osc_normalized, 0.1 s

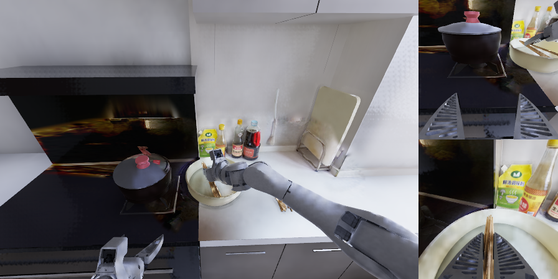R 716 34 83, 76 31 -57, 38 -92 0, 20. L 378 250 67, 87 0 -50, 0 -100 0, 119. Base. Camera 48 26 642, 87 0 -50, -1 -100 0

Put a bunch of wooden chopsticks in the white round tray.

[0.002, -0.004, -0.036, 0.000, 0.000, 0.000, 0.75, 0.000, 0.000, 0.000, 0.000, 0.000, 0.000, -0.98, 0.000, 0.000, 0.000]
